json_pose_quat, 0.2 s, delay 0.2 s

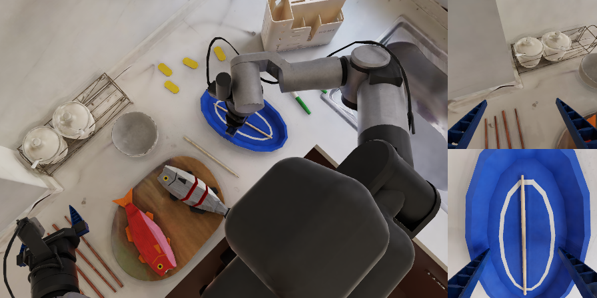R 324 -229 205, 0 0 -100, 23 -97 0, 101. L 443 322 354, 80 -20 -57, -27 -96 -4, 101. Camera 141 30 1240, 15 -15 -98, -70 -71 0
{"right": {"position": [0.324, -0.229, 0.205], "rotation": [0.002, -0.993, -0.118, 0.000], "gripper": 0.101}, "left": {"position": [0.443, 0.322, 0.354], "rotation": [0.044, 0.877, -0.129, 0.460], "gripper": 0.101}}

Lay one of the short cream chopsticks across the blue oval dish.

{"right": {"position": [0.323, -0.230, 0.199]}}
